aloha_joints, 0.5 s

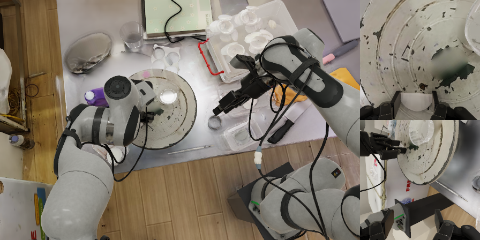R joints 7 -24 -29 -154 36 105 -38, 325 -249 249, -6 78 -62, -2 -62 -78, 66. L joints -16 12 -17 -126 5 136 -2, 456 1 132, -1 -1 -100, -58 -82 1, 53. Camera 143 -4 1302, 20 -11 -97, -47 -88 0
[-0.282, 0.206, -0.303, -2.201, 0.080, 2.382, -0.030, 0.59, 0.117, -0.423, -0.514, -2.684, 0.632, 1.828, -0.657, 0.74]

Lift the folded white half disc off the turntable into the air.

[-0.277, 0.138, -0.263, -2.294, 0.049, 2.416, -0.401, 0.58, 0.117, -0.423, -0.514, -2.684, 0.632, 1.828, -0.657, 0.74]
